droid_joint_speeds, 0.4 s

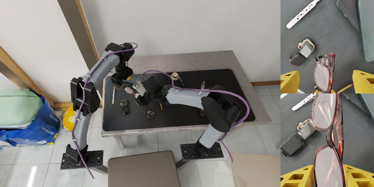R joints 44 96 56 -11 -5 -5, 298 -7 90, 40 49 -77, 77 -64 -1, 29. L joints -31 130 129 -88 0 -82, 376 79 145, 2 -1 -100, 77 -64 2, 62. Camera -150 9 861, 53 -2 -85, -7 -100 -2

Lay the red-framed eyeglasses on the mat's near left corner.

[0.00, 0.00, 0.00, 0.00, 0.00, 0.00, 0.80, 0.00, 0.01, 0.01, 0.00, 0.01, 0.00, 0.33]
